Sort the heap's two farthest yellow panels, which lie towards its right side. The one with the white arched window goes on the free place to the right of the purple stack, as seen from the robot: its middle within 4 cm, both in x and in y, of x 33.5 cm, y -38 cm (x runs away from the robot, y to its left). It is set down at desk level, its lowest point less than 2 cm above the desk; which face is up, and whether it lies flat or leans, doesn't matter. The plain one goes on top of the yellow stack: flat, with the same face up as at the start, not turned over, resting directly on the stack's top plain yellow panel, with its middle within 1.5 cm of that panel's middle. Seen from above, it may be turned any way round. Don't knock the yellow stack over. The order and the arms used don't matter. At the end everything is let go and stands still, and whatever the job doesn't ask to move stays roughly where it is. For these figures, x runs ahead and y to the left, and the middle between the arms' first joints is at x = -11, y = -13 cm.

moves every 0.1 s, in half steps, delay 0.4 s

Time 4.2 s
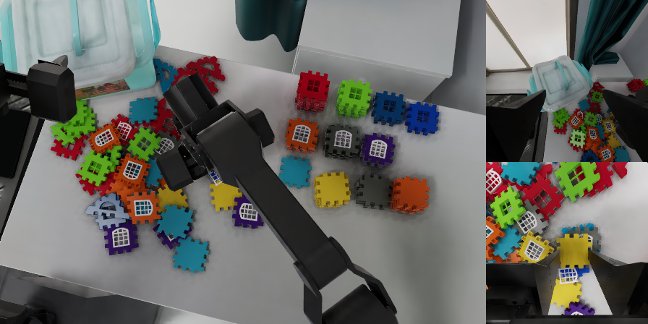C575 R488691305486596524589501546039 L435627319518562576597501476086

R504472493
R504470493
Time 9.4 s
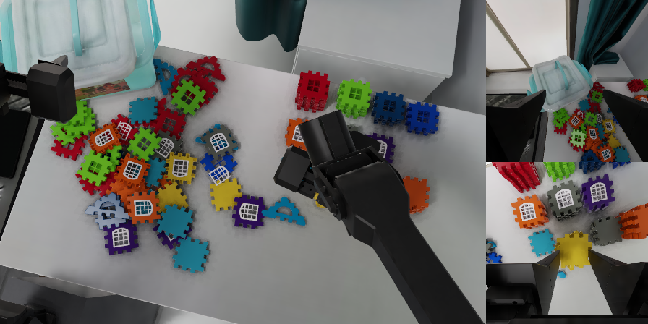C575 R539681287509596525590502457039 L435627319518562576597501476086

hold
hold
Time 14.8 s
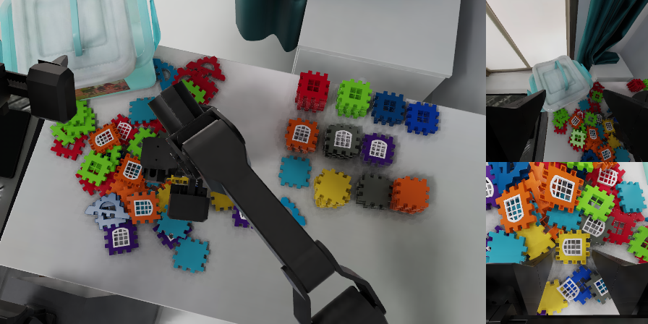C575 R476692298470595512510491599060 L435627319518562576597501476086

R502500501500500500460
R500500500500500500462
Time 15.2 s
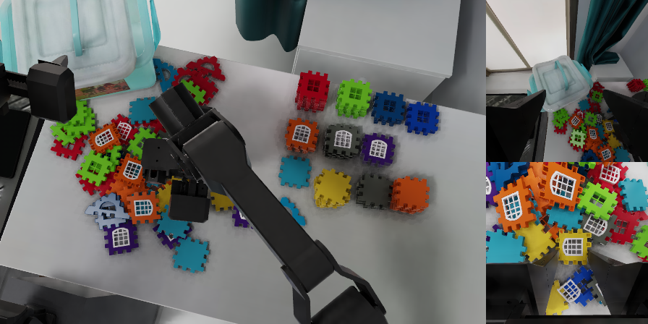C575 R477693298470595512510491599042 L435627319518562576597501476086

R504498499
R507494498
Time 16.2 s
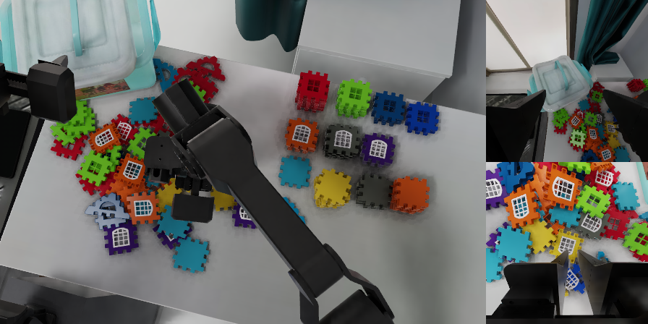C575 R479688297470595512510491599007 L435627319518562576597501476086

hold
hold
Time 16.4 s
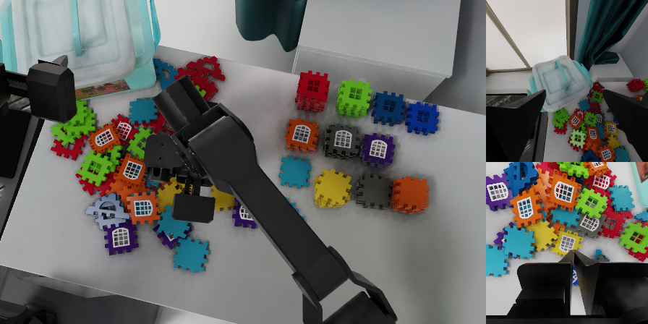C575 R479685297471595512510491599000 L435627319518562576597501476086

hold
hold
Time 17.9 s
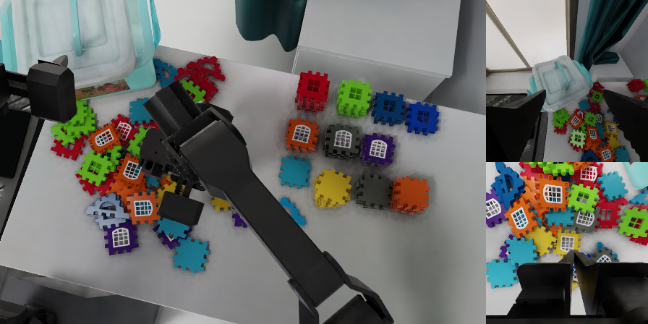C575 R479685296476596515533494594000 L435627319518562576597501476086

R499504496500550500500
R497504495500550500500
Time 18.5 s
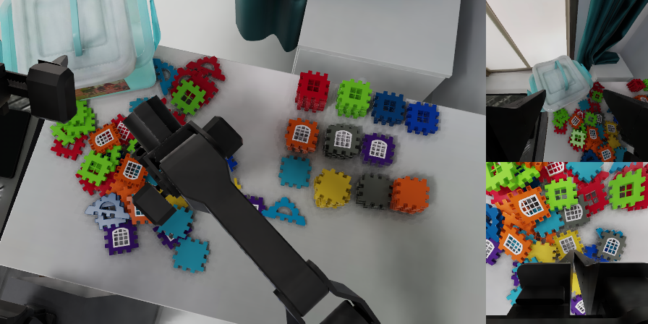C575 R478686295487597522573494569000 L435627319518562576597501476086

R497500497507548504500
R497500497508546507500
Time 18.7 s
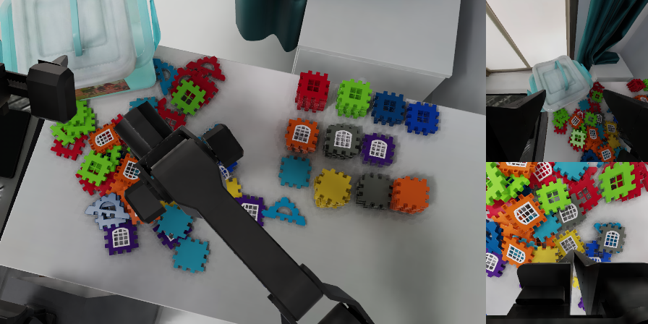C575 R477686294491596525583494555000 L435627319518562576597501476086

R495500494508544507500
R497498497508544507500
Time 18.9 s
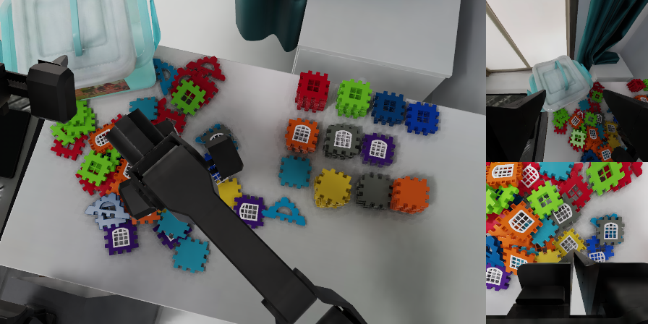C575 R477686294495596528592494539000 L435627319518562576597501476086

R497496497510540507500
R499498498508536507500
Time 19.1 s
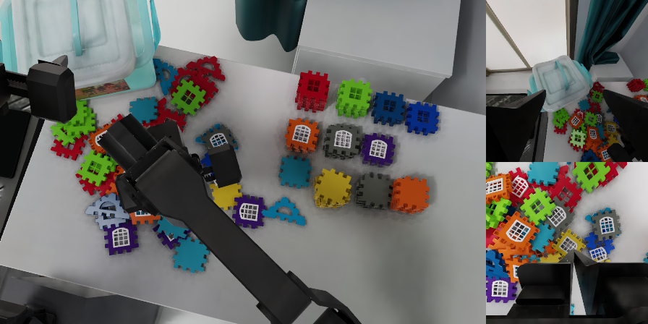C575 R477686293499595531597494523000 L435627319518562576597501476086

R499500498508532507500
R498496499508528507500
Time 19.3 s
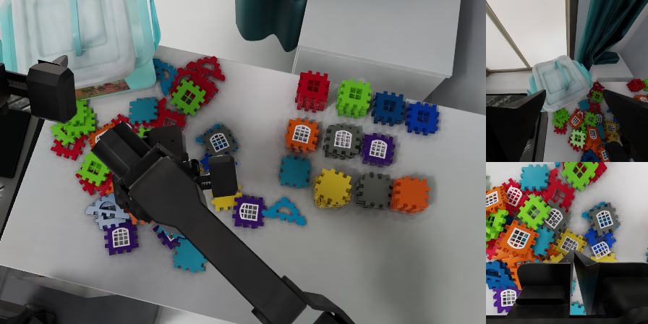C575 R476686293502594534600495508000 L435627319518562576597501476086

R501500498507524506500
R499498498505518504500
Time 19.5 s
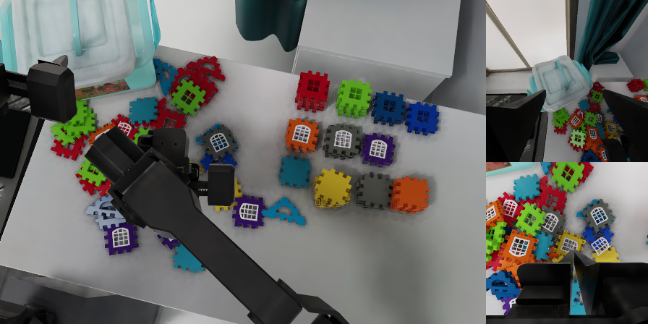C575 R476686293505593537600498493000 L435627319518562576597501476086

R500500500503514503500
R498498499503508503500
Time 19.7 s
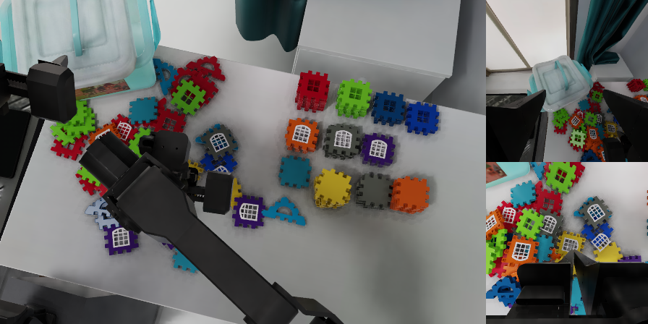C575 R476685292507592539599500483000 L435627319518562576597501476086

hold
hold
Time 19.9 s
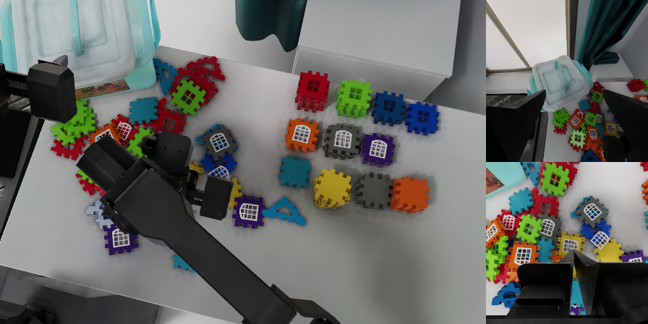C575 R475685292508591541597502475000 L435627319518562576597501476086

hold
hold
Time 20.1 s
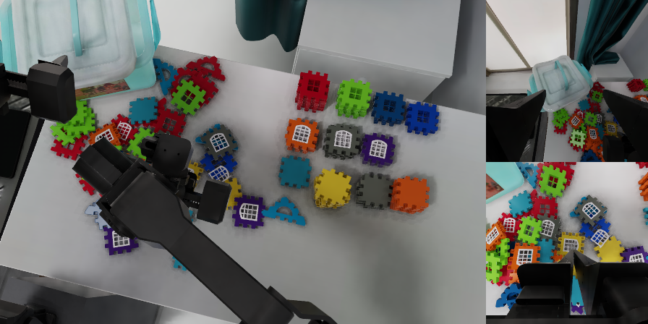C575 R475685292509590542596503472000 L435627319518562576597501476086

hold
R500502500500500500540
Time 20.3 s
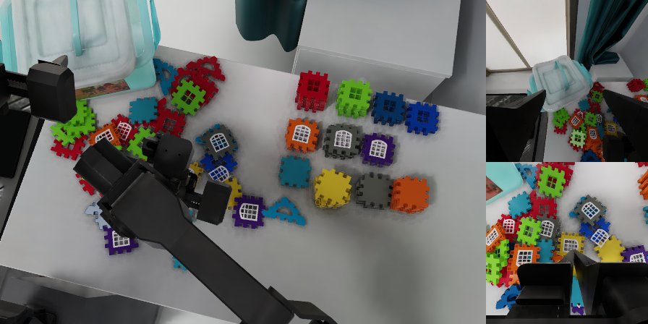C575 R475685292509590542596504471000 L435627319518562576597501476086

R501500502500500500540
R500500500500500500540
R500500500500500500527
R500502500500500500509
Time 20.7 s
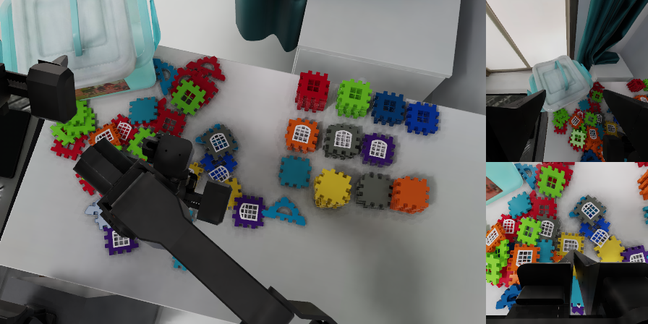C575 R475685292509590542596504471004 L435627319518562576597501476086

hold
hold
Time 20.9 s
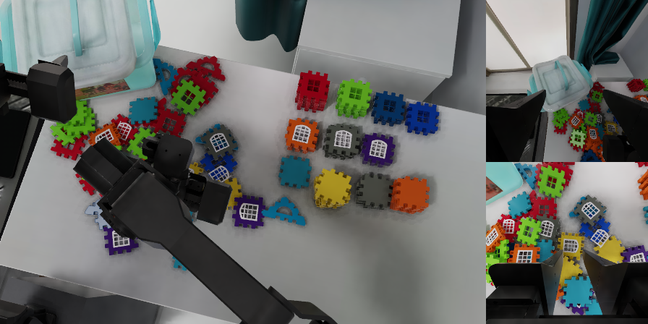C575 R475685292509590542596504471039 L435627319518562576597501476086

hold
hold
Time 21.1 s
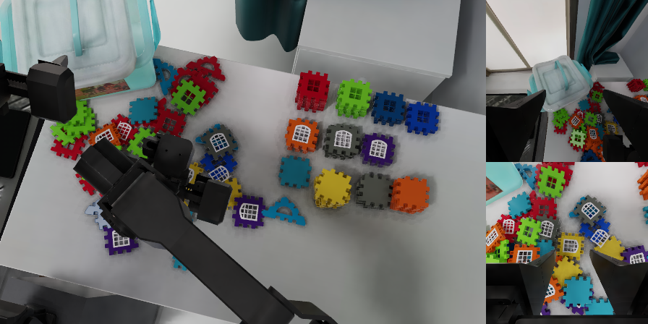C575 R475685292509590542596504471055 L435627319518562576597501476086

hold
hold
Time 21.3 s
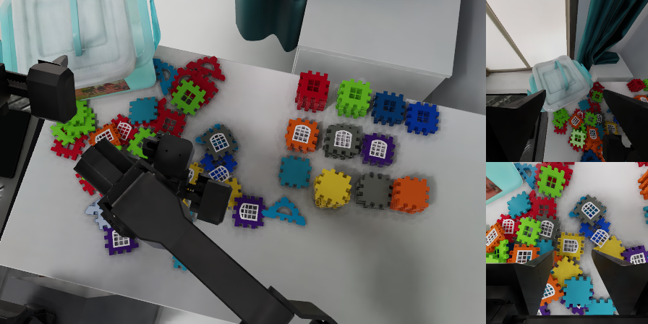C575 R475685292509590542596504471058 L435627319518562576597501476086

R501504504
R502510509
R502512513
R501512511
R501510511
R500510506
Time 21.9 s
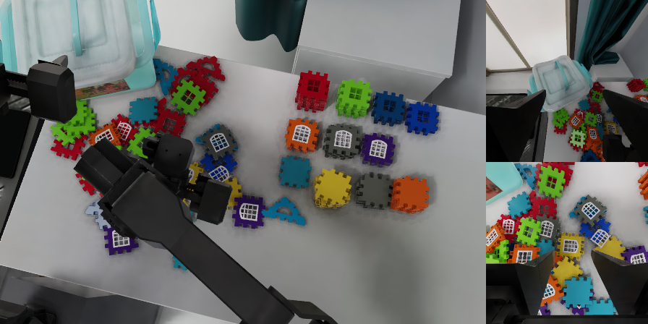C575 R475685293509590542596504471057 L435627319518562576597501476086

R500508506
R501508504
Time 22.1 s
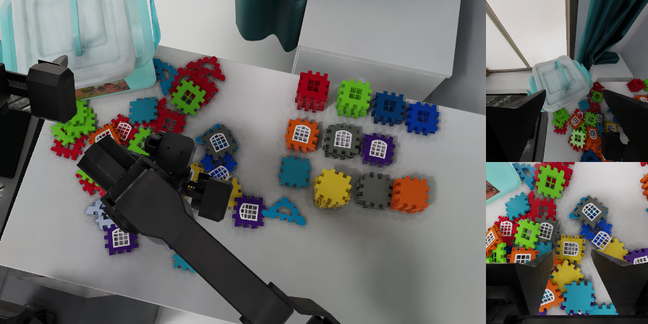C575 R476687294509590542595504471057 L435627319518562576597501476086

R499508504
R499510502
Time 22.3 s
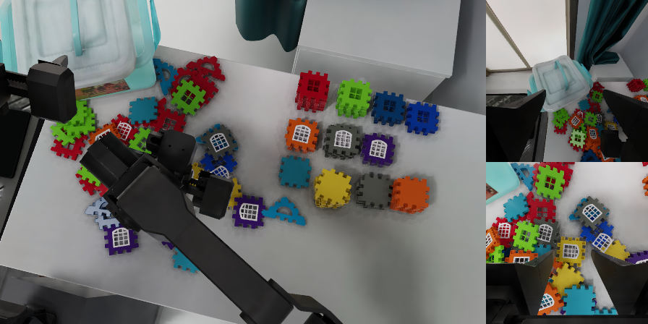C575 R476688295509590542595504470057 L435627319518562576597501476086

R501512502
R499510502
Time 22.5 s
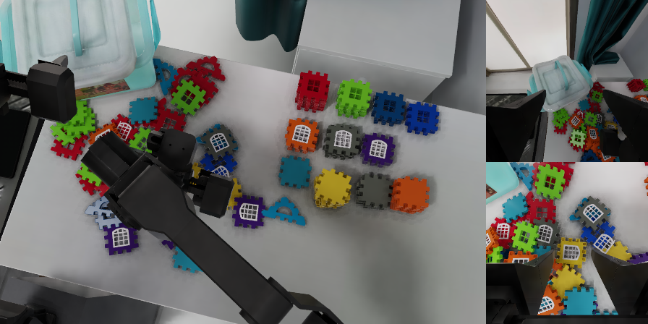C575 R476688296509590542595504471057 L435627319518562576597501476086

R499508502
R499506502
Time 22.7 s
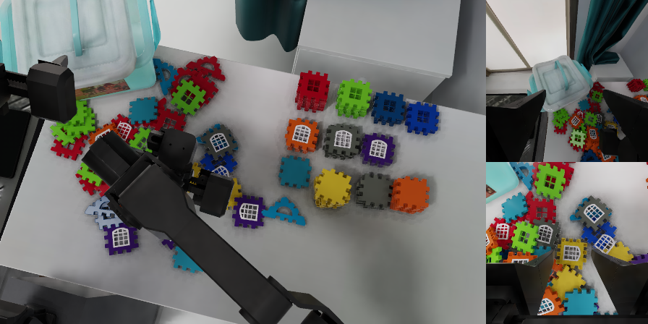C575 R476689296509590542595504471057 L435627319518562576597501476086

R498508499
R500512500
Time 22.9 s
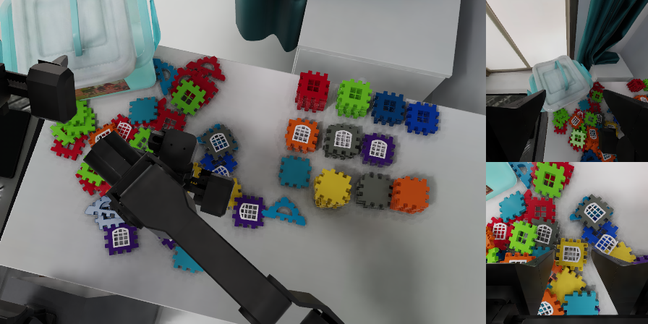C575 R476690296509590542595504471057 L435627319518562576597501476086

R500510500
R500508500
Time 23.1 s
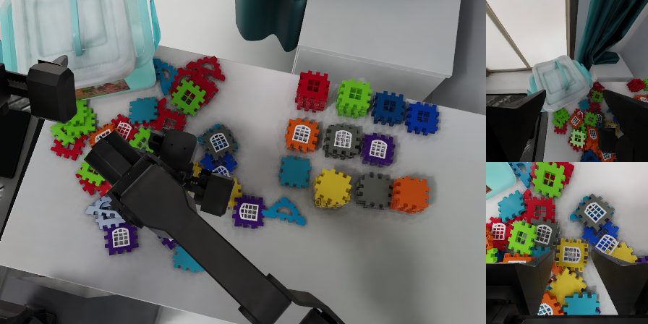C575 R476691296509590542595504471057 L435627319518562576597501476086

R501508498
R501506498
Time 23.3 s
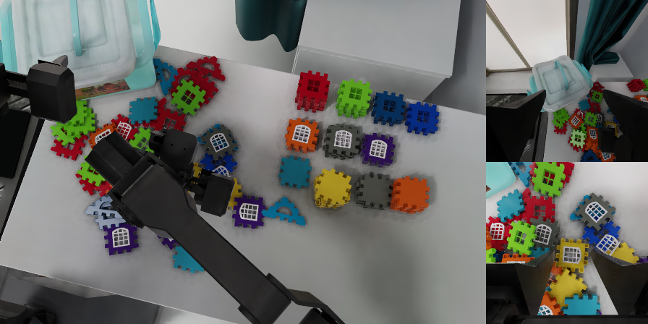C575 R476691296509590542595504471057 L435627319518562576597501476086

hold
hold
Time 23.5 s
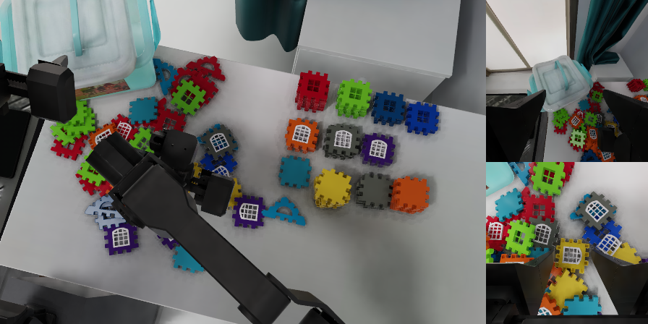C575 R476692296509590542595504471057 L435627319518562576597501476086

hold
hold
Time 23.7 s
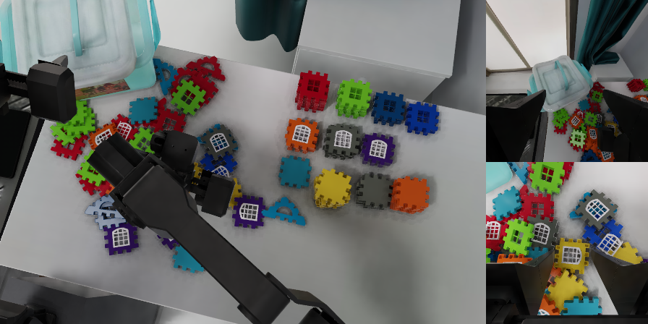C575 R476693296509590542596504471057 L435627319518562576597501476086

hold
hold
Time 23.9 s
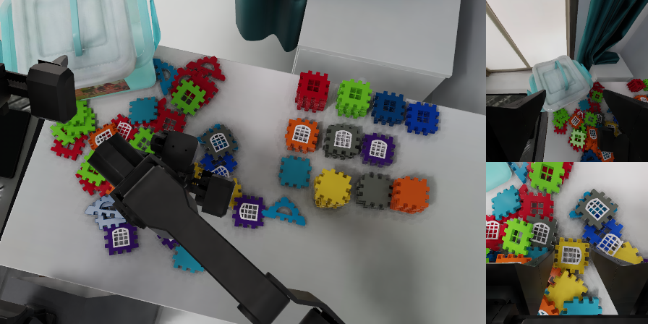C575 R476693296509590542596504471057 L435627319518562576597501476086

R500500500500500500460
R499502502500500500460
R498500501500500500460
R500500500500500500461
R506498502500500500461
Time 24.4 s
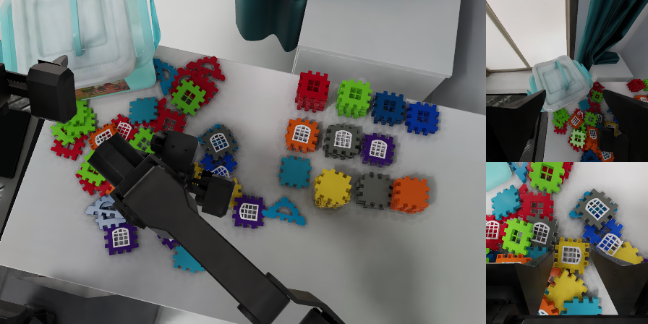C575 R476693296509590542596504471050 L435627319518562576597501476086

R511496505500500500461
R507484504
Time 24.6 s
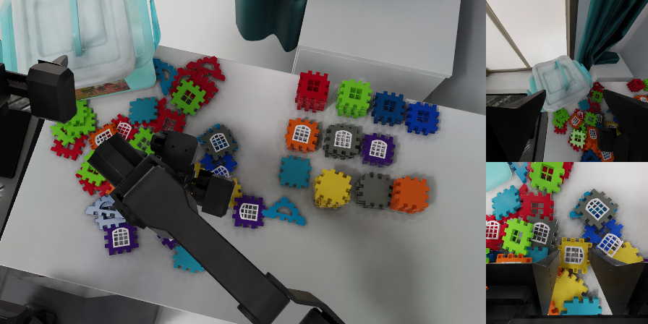C575 R476693296509590542596504471039 L435627319518562576597501476086

R501474498
R499480498
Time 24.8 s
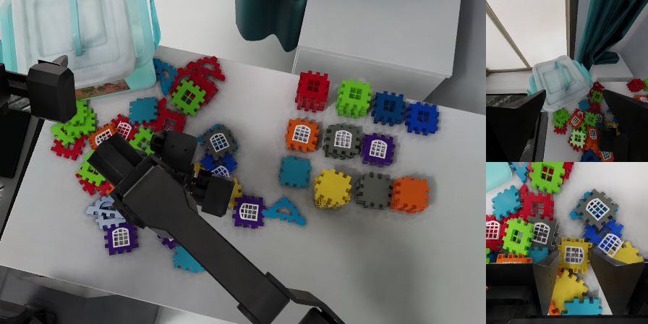C575 R476693296509590542596504471039 L435627319518562576597501476086

R498482493
R497478489
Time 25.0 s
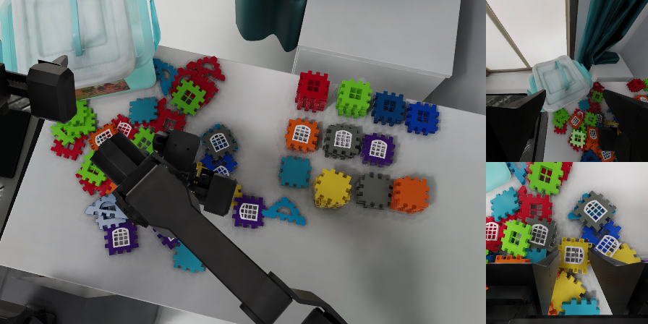C575 R477693297509590542596504471039 L435627319518562576597501476086

R496472484
R498472485
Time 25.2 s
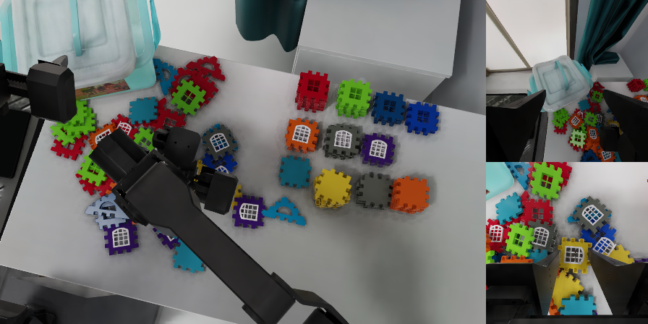C575 R477690297509590542596504471039 L435627319518562576597501476086

R500478487
R498478487
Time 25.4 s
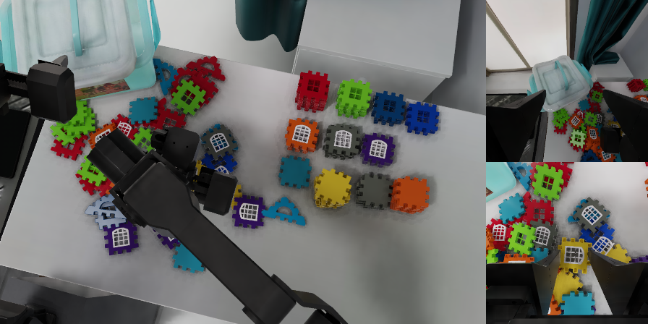C575 R477689296509590542596504471039 L435627319518562576597501476086

R498476487
R498474487
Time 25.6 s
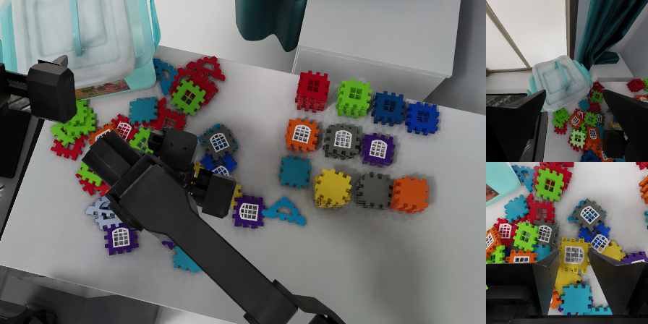C575 R477685294509590542596504471039 L435627319518562576597501476086

R498472487
R497476489
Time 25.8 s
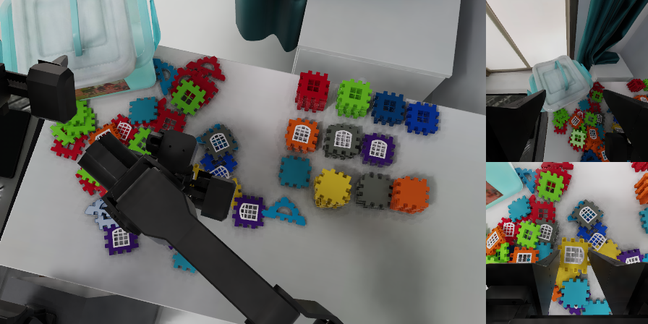C575 R477683293509590542596504471039 L435627319518562576597501476086

R500486494
hold
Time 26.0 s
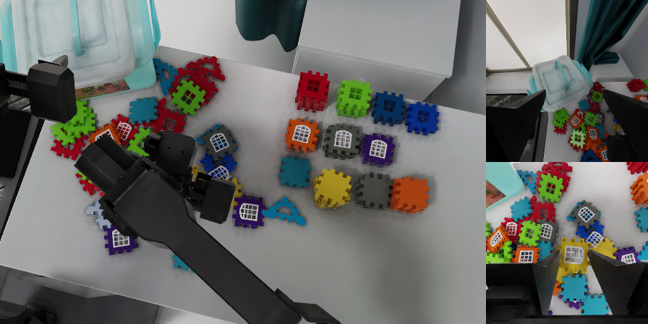C575 R477681292509590542596504471039 L435627319518562576597501476086

hold
hold
